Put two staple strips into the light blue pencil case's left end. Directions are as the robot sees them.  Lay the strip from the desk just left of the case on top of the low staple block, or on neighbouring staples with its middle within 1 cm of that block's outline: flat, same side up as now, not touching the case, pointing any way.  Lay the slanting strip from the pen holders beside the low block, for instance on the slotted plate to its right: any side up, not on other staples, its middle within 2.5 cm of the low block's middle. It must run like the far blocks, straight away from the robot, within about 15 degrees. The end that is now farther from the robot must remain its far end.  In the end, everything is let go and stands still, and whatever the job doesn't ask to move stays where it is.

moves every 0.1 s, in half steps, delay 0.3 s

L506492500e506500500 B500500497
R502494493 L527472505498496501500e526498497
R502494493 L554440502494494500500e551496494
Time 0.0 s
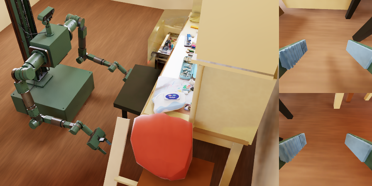C543 R442980613568569476466500406086e314943654 L500989801571565473467498406086e372945854 E500510

R502496495 L575408501492492501500e578490491
R502494493 L589376498489492500500e598482490
R502494493 L594346496487492500500e617472489
R501498497 L592318495485494501500e630460489
L585294493485498499500e638444488
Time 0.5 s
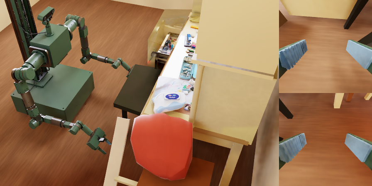C543 R442980613568570476466500406086e314943654 L511975799571565472469493405086e384942853 E500510

L568276494485500499500e643430489
L548264498487502498500e641414491
L524258502490506497500e637400495
L501260508492508496500e629388498
L478268516494510496500e615380501
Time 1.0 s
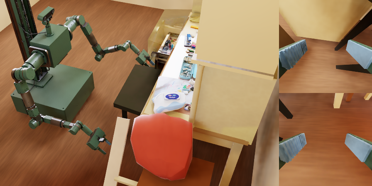C543 R442980613568570476466500406086e313943654 L530925796571562465470481406086e417929850 E500510

L461284527501510496500e601374504
L446304534504510494500e586374507
L438326540504508492500e568380512
L435352545505506492500e552392513
L440380545508504493500e541404513
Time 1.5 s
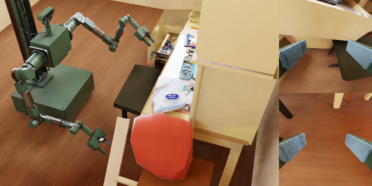C543 R442980613568570475466500406086e313943654 L524862800568559456460481411086e448898851 E500510

L448408538506502494500e527420511
L460434531504502494500e518442508
L478462521e510466505
L493486511e503486501
L499496504
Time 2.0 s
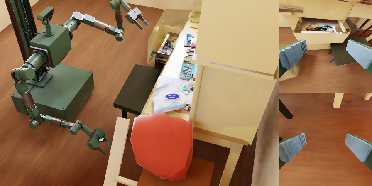C543 R442980613568570475466500406086e313943654 L510835808570557457455489412086e459876853 E500510

hold
L499500504
L499500504
L499500504
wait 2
R491496503 L499494492501498504460
R479494507 L498490484505498507460
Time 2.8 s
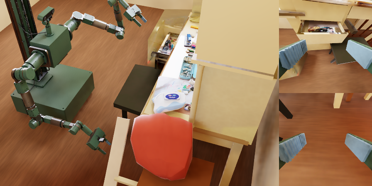C543 R442980613568570475466500406086e313943654 L508832810570557457454489412086e460871854 E500510

R475494507 L497486480505500509460e509454524
R475494507 L495486481506500511478e508448535
R476494509 L497486486508498510490
R476494509 L496486484506498511500
R476494509 L495486481507498512500e506446511
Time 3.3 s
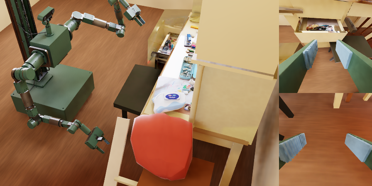C543 R438978614568569475467499406086e309943655 L508830806567563460456489411033e462864855 E500510

R475494507 L497486480507498514500e505440519
R474494510 L497486486507498514500
R474494510 L496486482507500512500
R476494509 L490490467504500518500
R476490509 L497486480508498516500e501448496
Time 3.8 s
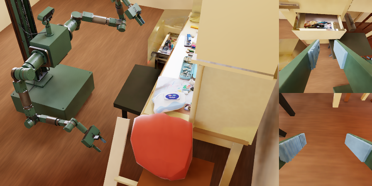C543 R432977616568569475467498406086e304943656 L507826803561572465459490409031e463853855 E500510

R476490509 L496482482510498516500e501444502
R476490509 L496484482510498516500
R474490510 L496484482508498516500
R474488510 L495482481508498516500
R474490510 L495482481510498516500
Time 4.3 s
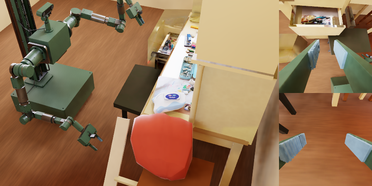C543 R425975618567569475466499406086e296935659 L506824796550581471461491408030e464844840 E500510

R476490509 L496482482511498517500
R476490509 L496482482511498517500
R474488510 L495482481511498517500
R474490510 L495480481511498517500
R476490509 L495480481511498517500
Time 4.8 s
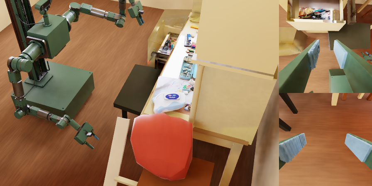C543 R419973620567569475466499406086e289922661 L505821792539590478465493407030e464831840 E500510

R476488509 L496482482511498519500
R476488509 L496480482511498519500
R474490510 L495478481511498517500
R476490509 L495480481510498516500
R485492505 L498486488507500512500
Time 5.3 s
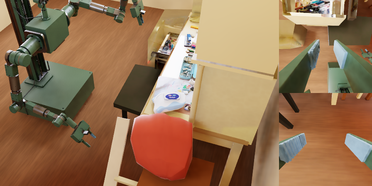C543 R413971623567569475466499406086e283909663 L504818788526596486467495406030e464819837 E500510

R487492505 L498486490506500511500
R485492506 L498488488505500509500
R485492505 L495490487505500507500
R485494505 L496490489505498507500
R485494505 L498490490503498508500
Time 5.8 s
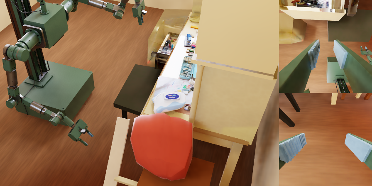C543 R408969625567569475466499406086e280897663 L504815784515599492469497405030e463808833 E500510

R487492505 L498490490503500508500
R489494504 L497492491504500505500
R491496503 L497492491504500505500
R491496503 L499494492
R491494503 L500492494501500504500
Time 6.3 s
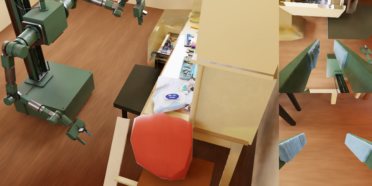C543 R404968626567570475466499406086e278891664 L503813781508600496470499405030e463802829 E500510

R491496503 L498494494
R492494503 L498492494501500504500
R492498503 L498494494
R492496503 L500494494501500504500
R492496503 L500496494
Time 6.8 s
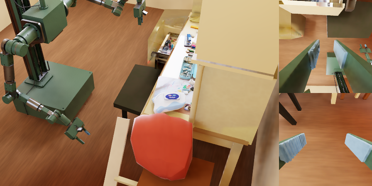C543 R402967627567570475466499406086e276887664 L502812779505600498470499405030e462798826 E500510

R492494503 L497494492503498503500
R492496501 L497494492
R492494503 L500492494501500504500
R492498503 L500494494
R494496502 L499494496
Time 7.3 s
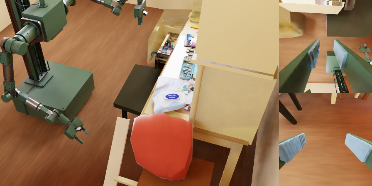C543 R400966627567570475466499406086e275883664 L502811777502600499470500404030e462795824 E500510

hold
hold
hold
hold
B504498500
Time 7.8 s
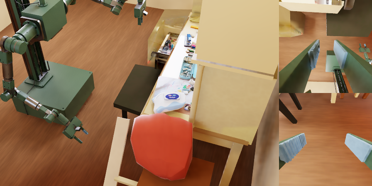C543 R398967628567570475466499406086e275882664 L502811777501600500470500404030e462794822 E500510

B509496500
B513494500
B516492500
B517491500
B517490500
B517490500
B517491500
B518491500
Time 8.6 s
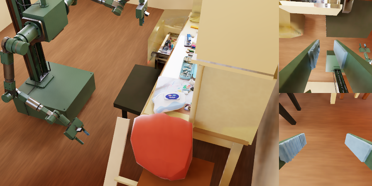C543 R402967625567570475466499406086e278882661 L505811773501600500470500404030e465794819 E500510

B518491500
B518491500
B517491500
B517491500
B517491500
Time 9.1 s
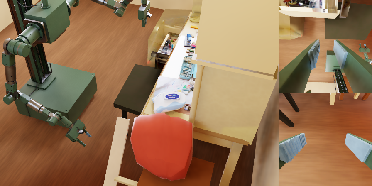C543 R406967621567570475466499406086e282882657 L509811769501600500470500404030e469794815 E500510

B517490500
B517490500
B517490500
B517491500
B517491500
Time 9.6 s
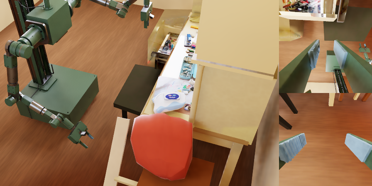C543 R410967616567570475466499406086e286882653 L514811765501600500470500404030e473794811 E500510

B517491500
B517491500
B517491500
B518491500
B518491500
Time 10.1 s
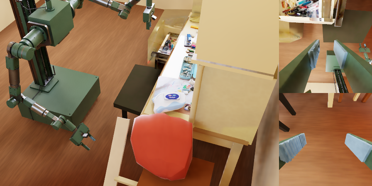C543 R414967612567570475466499406086e291882648 L518811761501600500470500404030e477794807 E500510

B518491500
B517490500
B517490500
B517490500
B517491500
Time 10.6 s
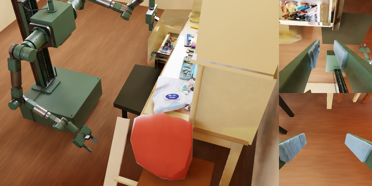C543 R419967608567570475466499406086e295882644 L522811756501600500470500404030e482794802 E500510

B517491500
B517491500
B517491500
B517491500
B517491500
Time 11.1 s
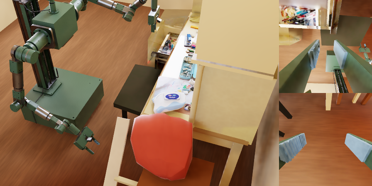C543 R423967603567570475466499406086e299882639 L526811752501600500470500404030e486794798 E500510

B517491500
B518491500
B518491500
B518490500
B517490500
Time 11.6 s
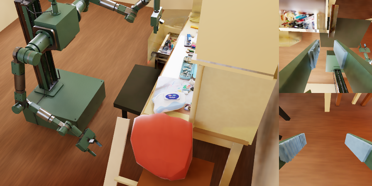C543 R427967599567570475466499406086e303882635 L531811748501600500470500404030e490794794 E500510

B517490500
B517491500
B517491500
B517491500
B517491500
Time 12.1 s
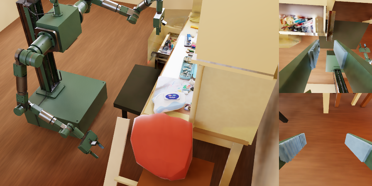C543 R431967594567570475466499406086e308882631 L535811743501600500470500404030e495794789 E500510

B517491500
B517491500
B517491500
B517491500
B517490500
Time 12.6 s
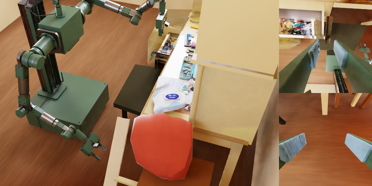C543 R436967590567570475466499406086e312882626 L539811739501600500470500404030e499794785 E500510

B518490500
B518490500
B518491500
B517491500
B517491500
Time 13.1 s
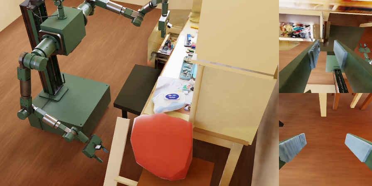C543 R440967586567570475466499406086e316882622 L543811734501600500470500404030e503794780 E500510

B517491500
B517491500
B517491500
B517491500
B517491500
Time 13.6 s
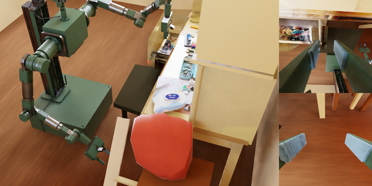C543 R444967581567570475466499406086e320882617 L548811730501600500470500404030e507794776 E500510

B517490500
B517490500
B518490500
B518491500
B518491500
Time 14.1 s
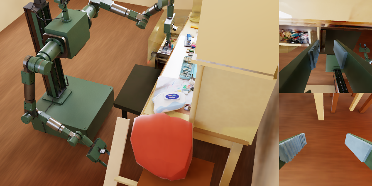C543 R448967577567570475466499406086e325882613 L552811726501600500470500404030e512794772 E500510

B517491500
B517491500
B517491500
B517491500
B517491500
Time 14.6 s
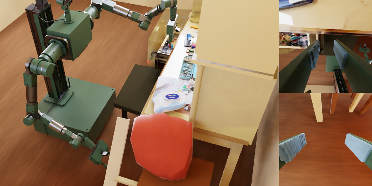C543 R453967573567570475466499406086e329882609 L556811721501600500470500404030e516794767 E500510

B517490500
B517490500
B517490500
B518491500
B518491500
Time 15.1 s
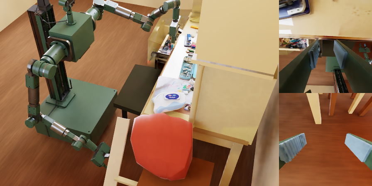C543 R457967568567570475466499406086e333882604 L561811717501600500470500404030e520794763 E500510

B518491500
B517491500
B517491500
B517491500
B517491500
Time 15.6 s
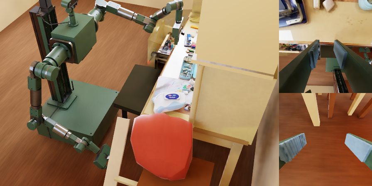C543 R462967563567570475466499406086e338882600 L565811712501600500470500404030e525794758 E500510

B517491500
B517490500
B517490500
B517490500
B517491500
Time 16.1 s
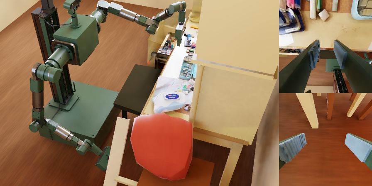C543 R466967560567570475466499406086e342882596 L569811708501600500470500404030e529794754 E500510

B517491500
B517491500
B518491500
B518491500
B518491500
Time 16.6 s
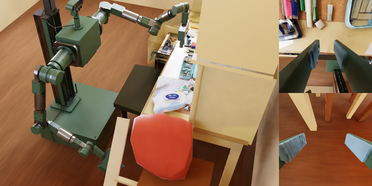C543 R470967555567570475466499406086e346882591 L573811704501600500470500404030e533794750 E500510

B517491500
B517491500
B517490500
B517490500
B517490500
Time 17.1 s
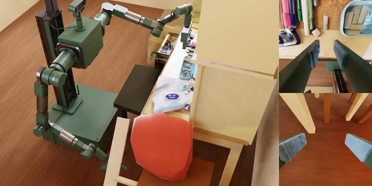C543 R474967551567570475466499406086e350882587 L578811699501600500470500404030e537794745 E500510

B513493500
B508495500
B504497500
hold
hold
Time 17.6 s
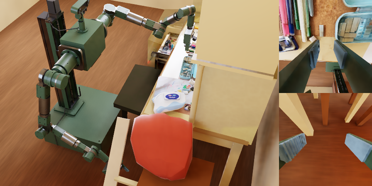C543 R478967547567570475466499406086e354882583 L582811695501600500470500404030e541794741 E500510

hold
L514514503e501504504
L542542515500504500500e503512514
L545548518501506502500e502514516
L524526513e501506508
L505506502
hold
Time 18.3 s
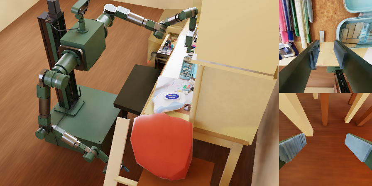C543 R478967546567570475466499406086e355882582 L586815696500600500468500405030e542795741 E500510

hold
hold
L504506501499500498491
L508516499499500498491
L504524501
L501526502
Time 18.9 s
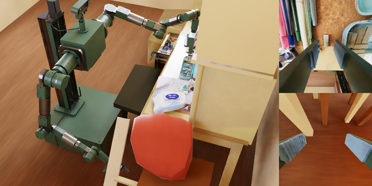C543 R478967546567570475466499406086e355882582 L588818697500600500467500406028e542796742 E500510

L500520500e502506518
L500510500e505498519
L501506502
L500504500
L500502500
